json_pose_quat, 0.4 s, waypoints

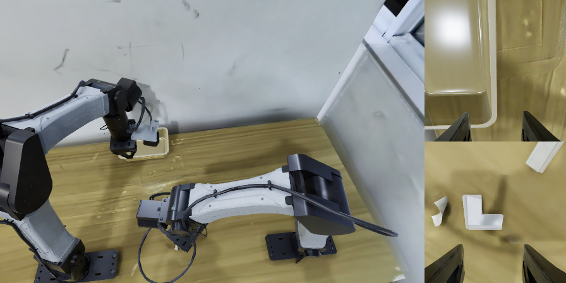R 56 10 44, -1 -4 -100, 74 -67 2, 48. L 311 186 95, -1 1 -100, -100 -6 1, 41. Camera -79 3 729, 54 -11 -84, -10 -99 6
{"right": {"position": [0.056, 0.010, 0.044], "rotation": [0.016, 0.914, 0.405, -0.010], "gripper": 0.048}, "left": {"position": [0.311, 0.186, 0.095], "rotation": [0.001, 0.727, -0.687, -0.007], "gripper": 0.041}}

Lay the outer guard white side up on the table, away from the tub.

{"right": {"position": [0.053, 0.013, 0.042], "rotation": [0.012, 0.915, 0.404, -0.011], "gripper": 0.047}, "left": {"position": [0.310, 0.184, 0.092], "rotation": [0.004, 0.723, -0.691, -0.009], "gripper": 0.040}}
